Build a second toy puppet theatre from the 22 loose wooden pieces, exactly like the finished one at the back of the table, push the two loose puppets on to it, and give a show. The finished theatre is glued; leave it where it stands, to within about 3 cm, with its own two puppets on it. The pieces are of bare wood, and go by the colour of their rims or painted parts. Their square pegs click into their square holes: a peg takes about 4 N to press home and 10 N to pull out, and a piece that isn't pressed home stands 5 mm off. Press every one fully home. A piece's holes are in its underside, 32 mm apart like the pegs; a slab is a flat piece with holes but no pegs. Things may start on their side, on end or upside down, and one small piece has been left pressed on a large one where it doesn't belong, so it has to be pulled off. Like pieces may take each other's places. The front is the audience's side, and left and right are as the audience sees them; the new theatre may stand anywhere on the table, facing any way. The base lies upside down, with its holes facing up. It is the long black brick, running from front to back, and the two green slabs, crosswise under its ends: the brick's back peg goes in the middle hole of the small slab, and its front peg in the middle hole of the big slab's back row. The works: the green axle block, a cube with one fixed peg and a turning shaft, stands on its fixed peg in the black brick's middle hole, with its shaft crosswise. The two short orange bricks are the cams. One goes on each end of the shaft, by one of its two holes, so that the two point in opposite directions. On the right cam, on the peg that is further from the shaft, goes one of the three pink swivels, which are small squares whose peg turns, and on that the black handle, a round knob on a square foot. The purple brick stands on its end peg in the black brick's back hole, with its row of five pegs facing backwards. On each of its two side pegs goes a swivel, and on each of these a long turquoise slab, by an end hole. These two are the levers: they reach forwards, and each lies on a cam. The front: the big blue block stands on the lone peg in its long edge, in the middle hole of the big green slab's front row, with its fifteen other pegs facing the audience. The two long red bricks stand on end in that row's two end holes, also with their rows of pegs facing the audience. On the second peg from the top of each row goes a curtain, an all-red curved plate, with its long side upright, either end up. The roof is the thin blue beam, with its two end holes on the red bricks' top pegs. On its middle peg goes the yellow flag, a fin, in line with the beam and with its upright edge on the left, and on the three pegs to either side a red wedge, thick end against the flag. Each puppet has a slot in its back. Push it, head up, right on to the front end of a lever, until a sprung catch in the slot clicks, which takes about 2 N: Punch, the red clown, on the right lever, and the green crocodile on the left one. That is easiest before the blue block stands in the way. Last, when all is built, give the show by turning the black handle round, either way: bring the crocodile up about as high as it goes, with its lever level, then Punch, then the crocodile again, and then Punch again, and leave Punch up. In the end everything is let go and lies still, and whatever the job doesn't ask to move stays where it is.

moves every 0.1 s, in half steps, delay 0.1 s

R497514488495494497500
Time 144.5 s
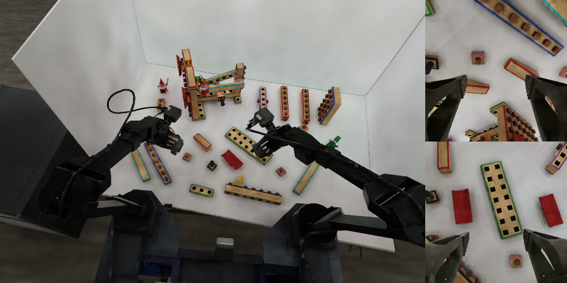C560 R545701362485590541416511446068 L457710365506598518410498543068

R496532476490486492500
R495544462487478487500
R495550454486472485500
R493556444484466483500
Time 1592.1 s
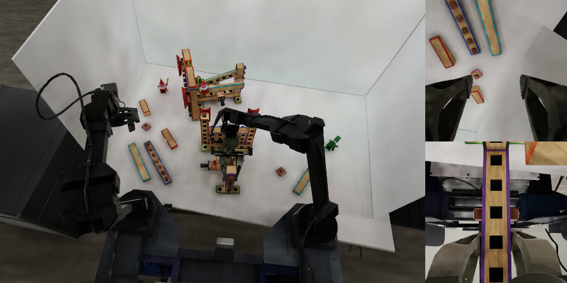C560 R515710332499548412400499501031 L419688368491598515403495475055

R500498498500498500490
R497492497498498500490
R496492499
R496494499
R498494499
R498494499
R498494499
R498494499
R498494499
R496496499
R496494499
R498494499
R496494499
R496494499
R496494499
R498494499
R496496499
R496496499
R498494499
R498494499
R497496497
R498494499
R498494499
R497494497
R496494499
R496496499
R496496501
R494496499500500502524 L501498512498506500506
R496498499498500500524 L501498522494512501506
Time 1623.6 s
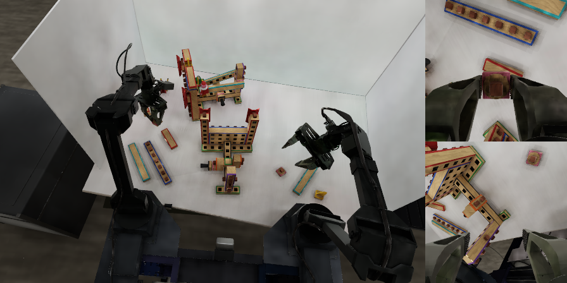C560 R563687343450586513440455566067 L444713394510593464424531558031

R486508501492506510500 L516482480498498490490
R485508499490506511500 L517482477498498490490
R482506500490506511500 L521482477496498491490
R479508499490506511500 L521482475495498489490
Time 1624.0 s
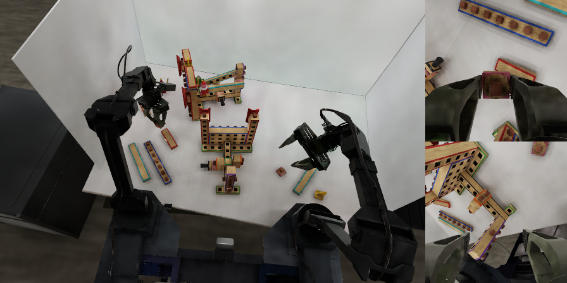C560 R560686343446583512444454569067 L447712390516591462425536556031

R481506498491506512500 L521482475497498488490
R484508500489508513500 L521482475498498490490
R484506500489508513500 L523482474498498490490
R486508501490506509500 L518486479496498491490
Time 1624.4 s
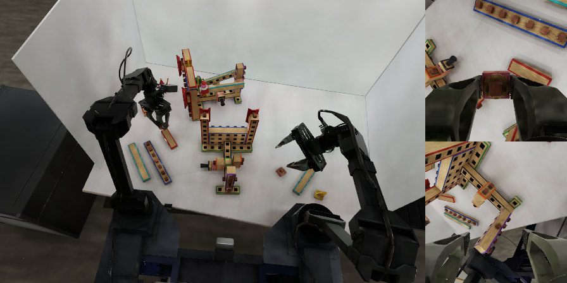C560 R556685342441580511449453572067 L452710386521589460426542553030

R486506501492506508500 L516486480496498491490
R485508499490506511500 L517482477496498491490
R484504500490506511500 L521482475497498488490
R484506500488506511500 L522482472495498489490
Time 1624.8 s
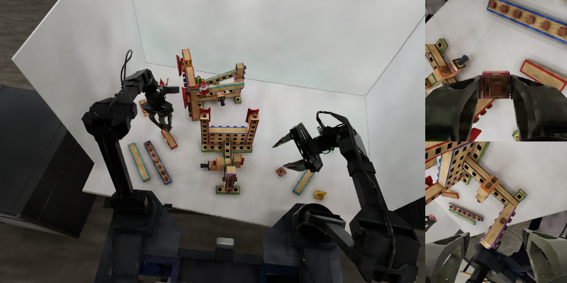C560 R553684342437577510453452575067 L455709382527586457428547551030

R482504500491506512500 L520482473495496489490
R484504500489506513500 L522482472495498489490
R481504498489506513500 L523482474495498489490
R485506499490506509500 L518486479498498492490
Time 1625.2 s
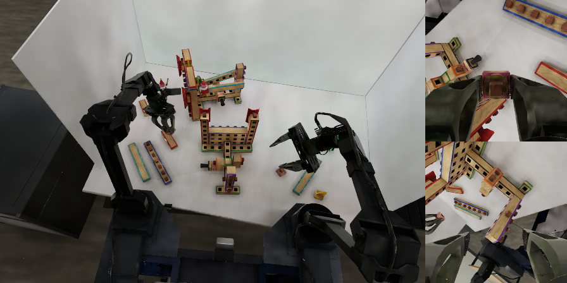C560 R550683341433573510459452577067 L459707378533583455430553547030

R487506499490504509500 L517484477496498491490
R488504501490506511500 L517484477496496491490
R485504499488506511500 L521482475495496489490
R484502500488506511500 L521482475495496489490
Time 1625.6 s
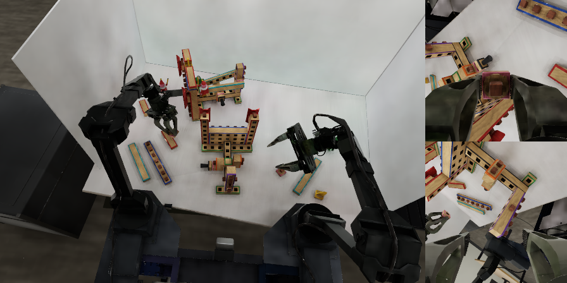C560 R547682341429570509463452580067 L463705375538580454432558545030

R484500500488506511500 L521480475495496489490
R484502502490506511500 L522480472495498489490
R484504500488506511500 L521482475495496489490
R488506501490506509500 L516486480496496491490
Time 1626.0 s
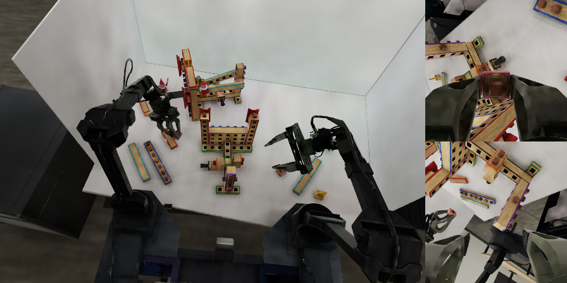C560 R544681340426566508467454582067 L467703371544576452435563541031

R488504503490506511500 L515486478496498491490
R488502503488506511500 L517482477495496489490
R486500501486506511500 L520482473493496489490
R484500500486506511500 L521480475493496489490
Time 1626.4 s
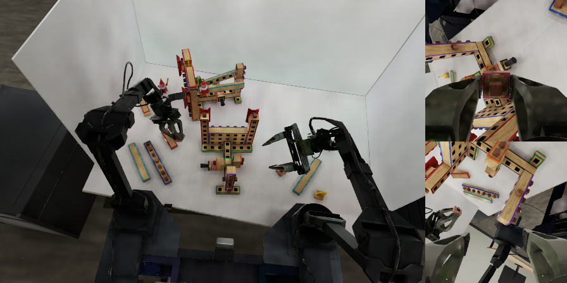C560 R542679340422562507472455585067 L470701367549572451437568538031

R484500500488506511500 L521480475493496489490
R486500501488506511500 L521480475495496487490
R486502501486506511500 L520480473495496487490
R486500503488506511500 L520482473495496487490
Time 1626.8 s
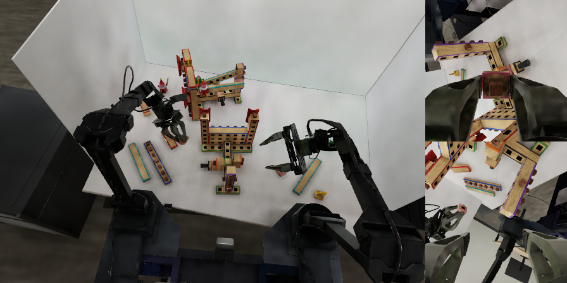C560 R539678339419558506476457587067 L474698363554567450440573533031

R486500501487506513500 L521480475493496487490
R486500501487506513500 L520478473493496487490
R485498499486506511500 L521478475495496487490
R484500502484506512500 L520478473493496487490
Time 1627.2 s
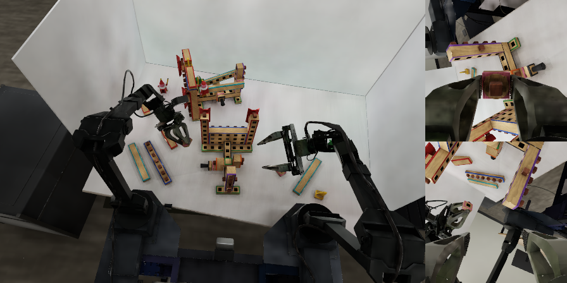C560 R537676338415552506481460590067 L478695359560562449445578529031

R484500502484506512500 L520480473493496487490
R488500503488504511500 L515482478493496487490
R488502503486504511500 L517482477493496487490
R489502505484506512500 L517482476493496487490
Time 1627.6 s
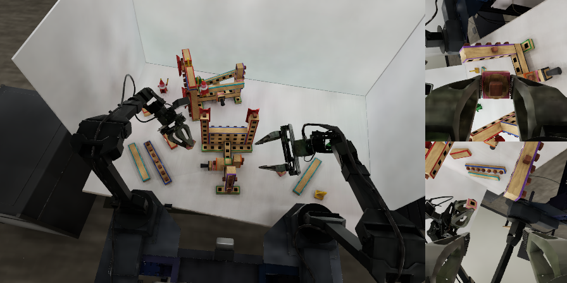C560 R534674338412547505485463592067 L481692355565556448449582525031

R486500503484506512500 L518480473493494487490
R486502503484506512500 L519478475492494485490
R486502503484506512500 L518478473492494485490
R488500503484506512500 L517478476492494485490
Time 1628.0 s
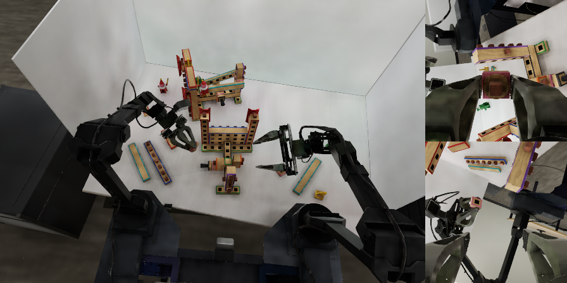C560 R532672337409542504489467594067 L484689351570549448454586520031

R489504505483506514500 L519480475492494483490
R489506507481506515500 L519480477492494483490
R488510509479506515500 L521480475492496481490
R488510509480506513500 L521478475492494481490
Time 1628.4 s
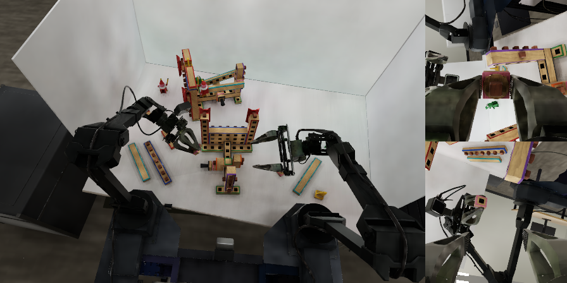C560 R530671337406535503494473596067 L488686347576541449460591514031

R488510509480506513500 L517480476494494483490
R492522510482506512500 L516488480494494483490
R497532515482506510500 L514494482492494483490
R498542517481506508500 L515498484492494483490
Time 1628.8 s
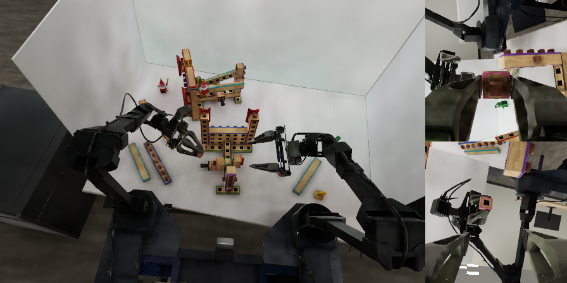C560 R528672338404528503497481598067 L491684344581532450468594508031

R498542517481508508500 L513500487492494485490
R497544515481508508500 L513502487491494486490
R499536515485506508500 L512502489493494487490
R502538510487506505500 L509512494493494489490
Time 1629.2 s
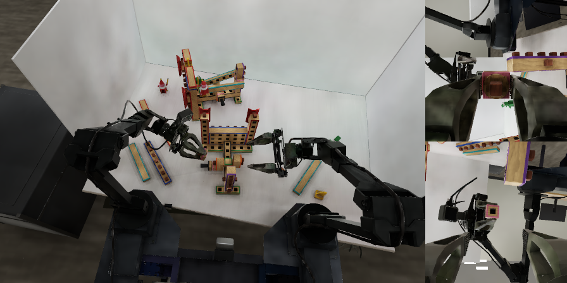C560 R527678340403523503500488599067 L494684341585524452475597503031

R503540505488504503500 L508520498496494491490
R505544505490504500500 L505526497496496493490
R507546504490506500500 L505526497496496493490
R510548506490506500500 L505528497495496495490
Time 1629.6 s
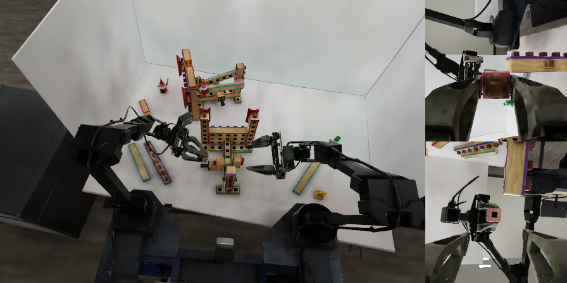C560 R527683340402522503501491600067 L495687341587519454479598501031

R510548506489506498500 L505528497494496493490
R510546506489506498500 L504528499496494493490
R509540504490506500500 L501524498497496495490
R509540502490506500500 L501526496
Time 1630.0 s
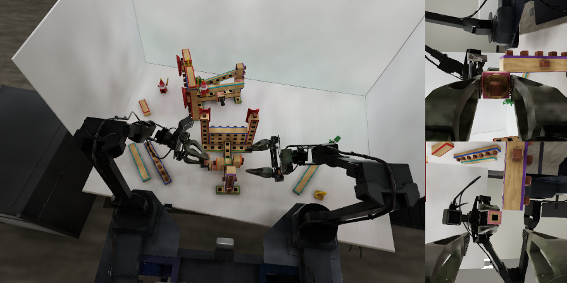C560 R527689341402522503501493600067 L496691341588516456481598499031

R510542498490506500500 L501530496
R509544494489504498500 L499532494
R508544492490504500500 L498532492
R508544492490504500500 L498534492
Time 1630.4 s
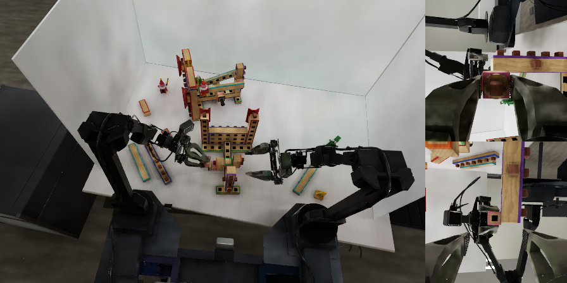C560 R528694340402522503502496600067 L496696341588516456482598498031

R508544490491502498500 L498534492
R508544490489504498500 L498534492
R508538490489504498500 L498528492
R507536488490504500500 L497528488
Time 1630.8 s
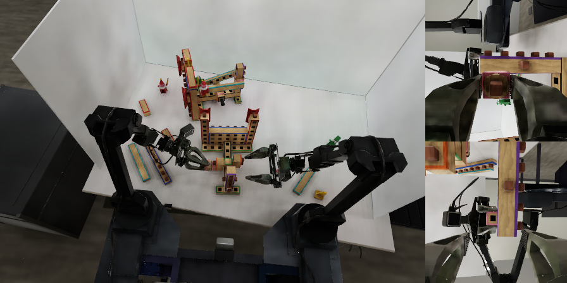C560 R528700339403522502501498600067 L496702340588516456482598498031

R507536484490504500500 L497528486496500499490
R506534482490502500500 L497530486
R507532484489502498500 L499528486
R507530484491504498500 L499524486
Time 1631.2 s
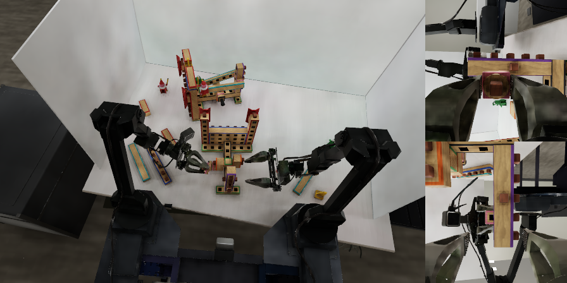C560 R529704337402522501501499600067 L496707339588516456481598498031

R506528480489504498500 L497524486
R506526482490504500500 L496520484498502499490
R507524484492502500500 L498520484
R505522486492502500500 L497518488
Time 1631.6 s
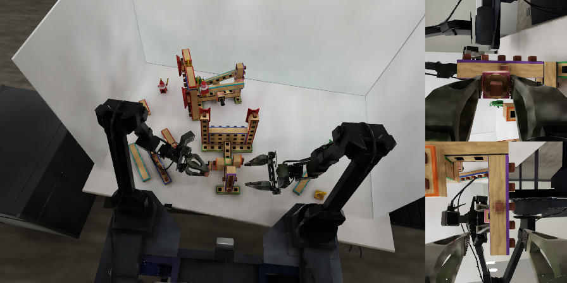C560 R529708336403522501501500600067 L496711338588516456481598498031

R505520485492502500500 L497516486
R505516485491502498500 L498508490
R501514487491502498500 L502506489
R499514488492502500500 L506504488
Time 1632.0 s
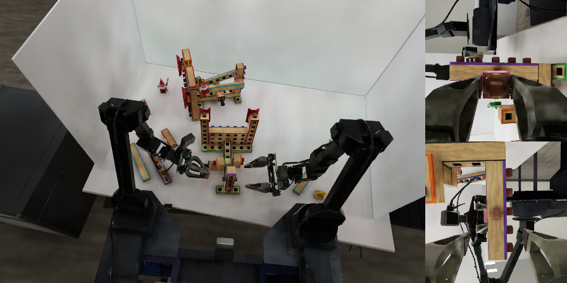C560 R529710335403523501501501600067 L496713337588516456481598498031

R497514486492502500500 L507502488
R494512483492500500500 L508502490
R492512483494500499500 L508504492
R494514483492500500500 L508504490500502498490
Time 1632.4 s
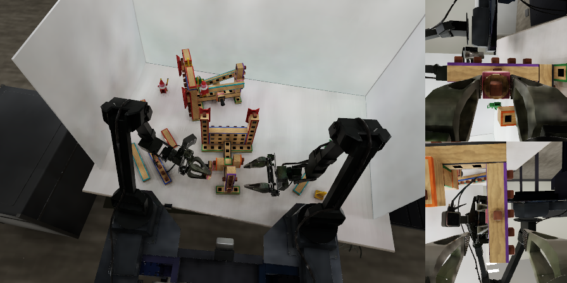C560 R528710335403523502502501600067 L498714337588516455481598497031

R494514481492500500500 L508504490
R494514481492500500500 L508502492
R494512481492500500500 L507502496
R494512483494500499500 L509502496
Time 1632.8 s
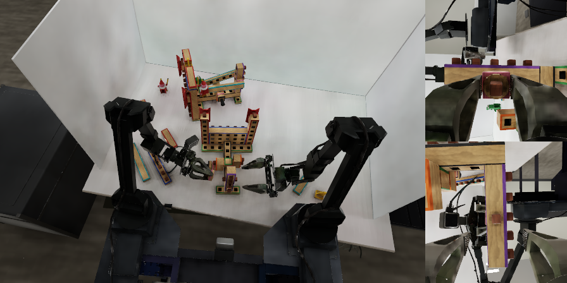C560 R527712335403523502502502600067 L500715336588516455480598497031

R494512481494498499500 L507504496
R495512481491498498500 L507504496
R498510484492500500500 L503502497
R501508487494502499500
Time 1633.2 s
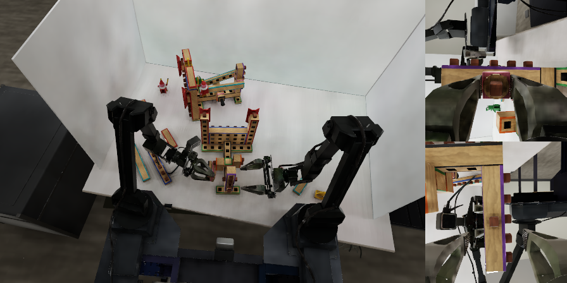C560 R525712334403523501501502600067 L501715336588516455480598497031

R501508487494502499500
R502506483492500500500
R502506483494498499500
R503508485494500499500
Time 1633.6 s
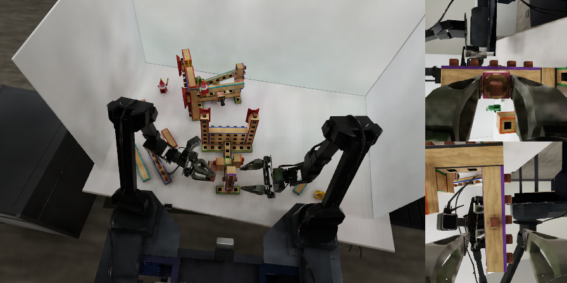C560 R525712334403523501502502600067 L501715335588516455481598497031

R503508485492500500500
R503508487494500499500
R503506487494500499500
R503506487494500499500
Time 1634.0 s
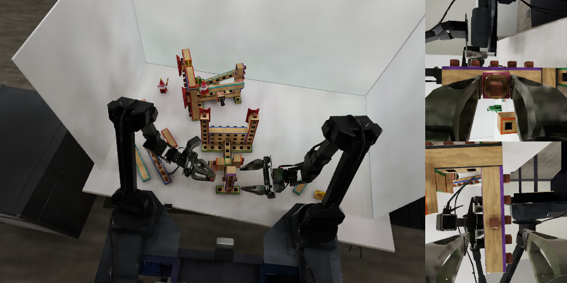C560 R525713334403523501502502600067 L501715335588515455481598497031

R503506487494500499500
R501506487494500499500
R501506487494500499500
R504508489494500499500
R503506487494500499500
R503506485494500499500
R503506485494500499500
R503506487494500499500
R503506487494500499500
R503508487494500499500
R502506489494502499500
R501506487494500499500
R503506487494500499500
R503506485492500500500
R503508487494500499500
R494514485491500496500
R488520482490502494500
R477522481490500494500
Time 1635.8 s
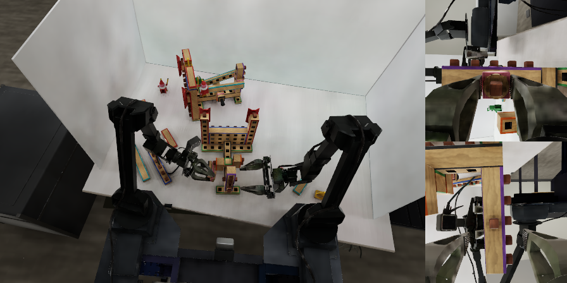C560 R525713334403523501502503600067 L501715335588515455481598497031

R474520484491500496500
R479516489493500497500
R484516491
R486514495
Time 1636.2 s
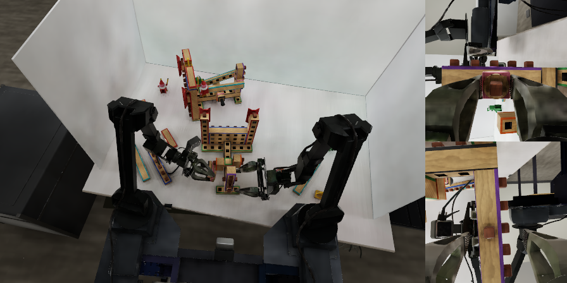C560 R520715333403525501502505600067 L501715335588515455481598497031

R486514495
R486514495498500499500
R490512494
R490512494
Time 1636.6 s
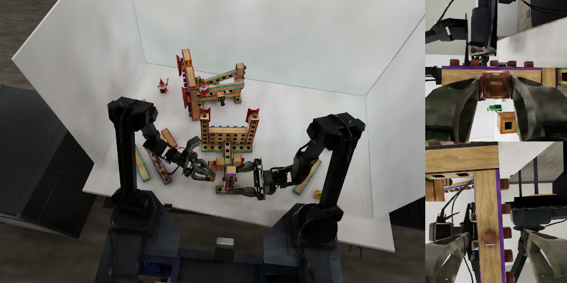C560 R517716333403525501502504600067 L501715335588515455481598497031

R490512492
R494510493
R498510492
R503510493
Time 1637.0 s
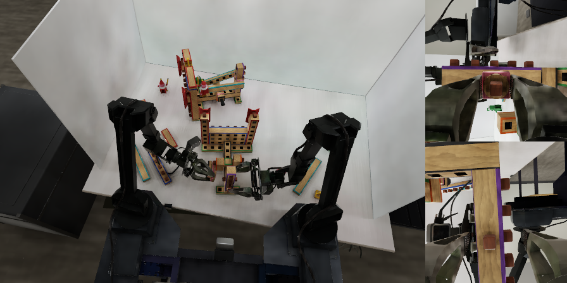C560 R515716333403525501502504600067 L501715335588515455481598497031

R503508493
R504510493
R504510491
R504510491
R504510493
R504508491
R504510491
R504510493
R504510491
R504508491
R504508493
R504508491
R504508493
R504510491
R504508493
R504508491
R504510491
R504508493
R504508493
R504510493
R504508491
R504508491
R504508493498500499460
R504510493498500499460
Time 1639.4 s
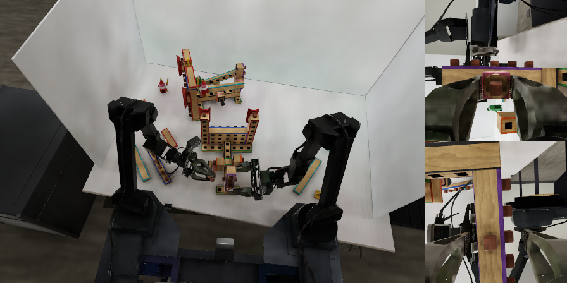C560 R515716333403525501502504600060 L501715335588515455481598497031

R504510491496500499460
R504508491496500499460
R504508493496500499460
R504508493496498499460
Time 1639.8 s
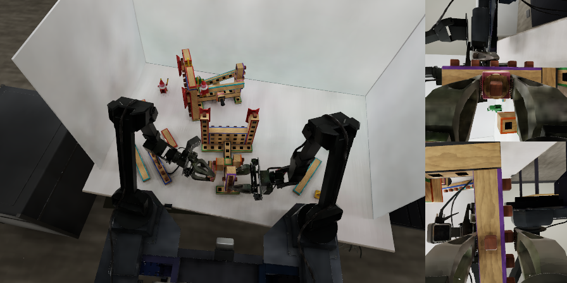C560 R515716333403524501502504600043 L501715335588515455481598497031

R504508491
R504510493
R504508493
R504510491
R504508493
R504508493
R504508493
R504510493
R504510493
R504510493
R504508491
R504510493
R504510493
R504508493
R504508493
R504508493
R504510491
R506510492
R504508491
R505510495
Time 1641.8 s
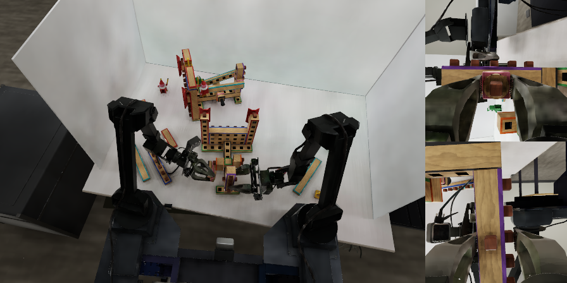C560 R515716333403524501502503600043 L501715335588515455481598497031

R504508491
R504508493
R504508493
R504510493
R504508491
R504508493 L504500501
R504508493 L506500501502500501490
R504508493 L510502500
R504510493 L512502499
R506508492495502497490 L512500499502502500490
R504508493 L512500499
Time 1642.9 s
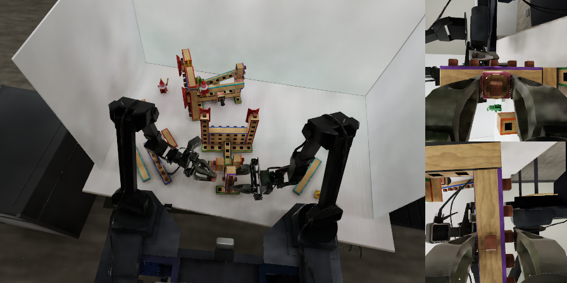C560 R515716333403524501502503600043 L502715335588516455481598498031

R504510493 L512500499504502499490
R504508493 L512502499
R504508493 L513502503
R504510493 L513502503
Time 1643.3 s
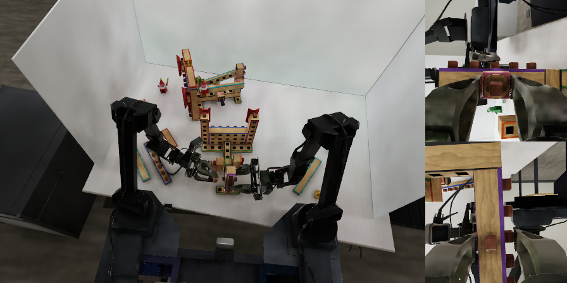C560 R515716333403524501502503600043 L504715335588516455481598498031

R504508493 L513502503
R504508493 L511502504
R505508495 L512502507
R504508493 L512502506
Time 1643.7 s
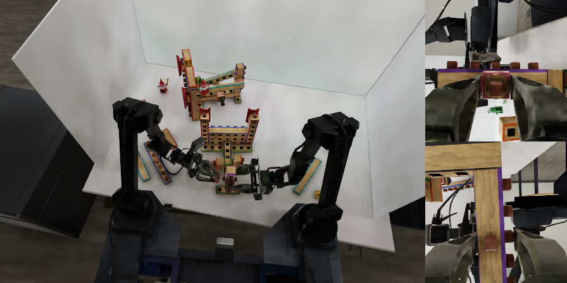C560 R515716333403524501502503600043 L506715334588516455481598498031

R504508493 L512502506
R504508493 L511502504
R506510492495500497490 L511502502
R504510493 L512502506
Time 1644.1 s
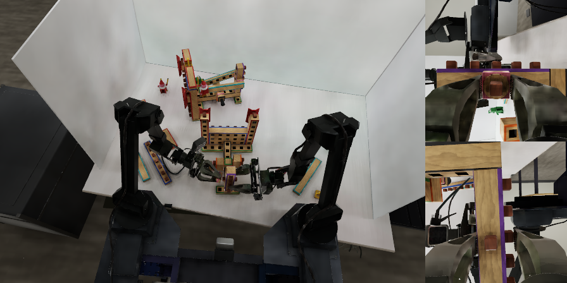C560 R515716333403524501502503600043 L507715334588516455482598499031

R504508493 L512502506
R506510492495502497490 L512502506
R504510493 L512502506
R506510490495500497490 L512504506
